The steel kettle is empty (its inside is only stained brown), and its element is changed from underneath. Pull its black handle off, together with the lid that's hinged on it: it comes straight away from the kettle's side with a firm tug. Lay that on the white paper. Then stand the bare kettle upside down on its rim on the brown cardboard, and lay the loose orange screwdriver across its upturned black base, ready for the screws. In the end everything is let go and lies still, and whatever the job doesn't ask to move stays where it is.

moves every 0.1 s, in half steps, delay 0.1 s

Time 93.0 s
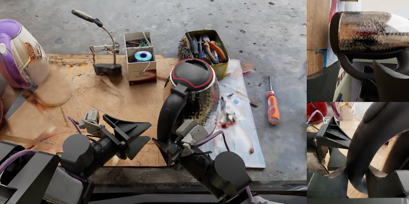C554 R499636329429490570571492570029 L491644333570508571504400507065

R515562486483506492490 L503488518
R513560486483504492490 L503486518
R512558484483504492490 L503486518
R509550487486504493490 L502486516
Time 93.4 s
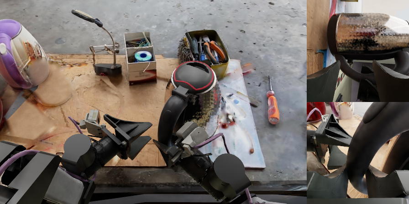C554 R500639328430492571571493570029 L491644333569508572504400508065

R506530492491502496490 L501488512
R504514499 L500494506
R502506499 L501496504
R502506499
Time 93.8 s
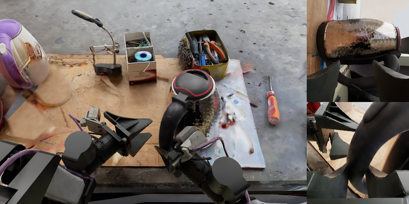C554 R501643327431497572572495569029 L491643335569507572502400508065

R502506499
R502504499
R502504499
R502504499
R502504499
R502504499
R499504498
R499504498
R505506495498500499509 L517500502502504499500
R511506493496498499500 L536502505502506499500
R513508488494498500500 L547506506500506500500
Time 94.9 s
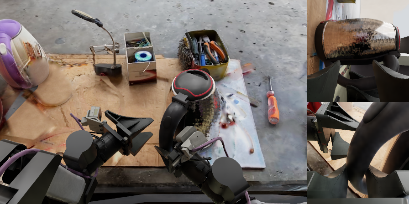C554 R501643327431497572572495569029 L493642335570507572502400507065

R515506486492496502500 L547506506500504500500
R514508484490496503500 L538504511
R514508484490494503500 L533508514498500501500
R508506485490494503490 L527508516
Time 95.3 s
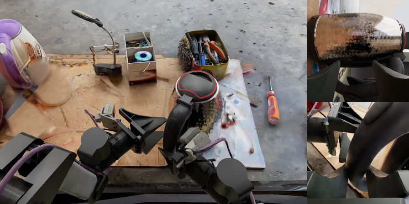C554 R504644326431499572572495569030 L502642336573506569502400506065

R501504489493496504490 L523508515
R497502490493496504490 L520506513
R497504490493496504490 L521508515
R490502480493496504490 L514508513
